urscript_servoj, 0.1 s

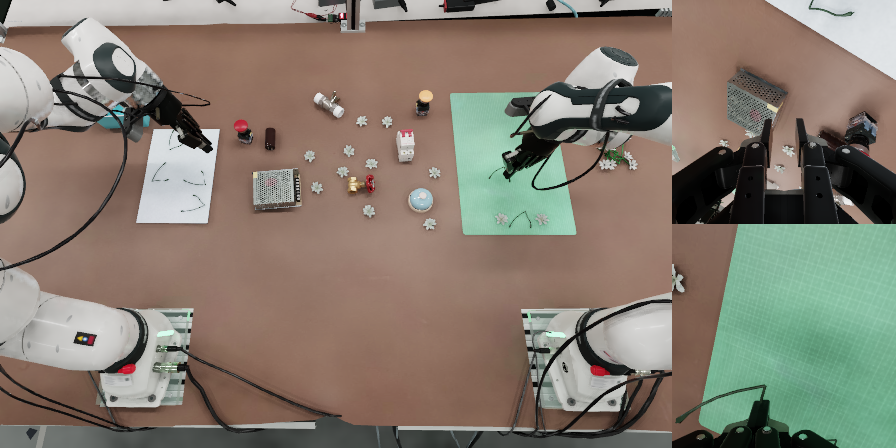R joints 11 1 3 -145 22 137 -20, 398 -386 102, -18 22 -96, 25 -93 -26, 2. L joints -10 11 6 -128 -35 120 -96, 467 379 144, -23 -46 -85, 86 32 -41, 23. Camera -53 25 1032, 33 3 -94, 0 -100 -3
servoj([0.1839, 0.0192, 0.0441, -2.5279, 0.3754, 2.3936, -0.3512]) # right
rq_move(250) # right
servoj([-0.1760, 0.1880, 0.1062, -2.2337, -0.6133, 2.0959, -1.6806]) # left
rq_move(190) # left

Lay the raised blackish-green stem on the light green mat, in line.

servoj([0.1667, 0.0099, 0.0188, -2.7307, 0.0918, 2.7185, -0.2236]) # right
rq_move(255) # right
servoj([-0.1881, 0.1282, 0.1710, -2.3825, -0.4487, 2.3410, -1.9380]) # left
rq_move(192) # left
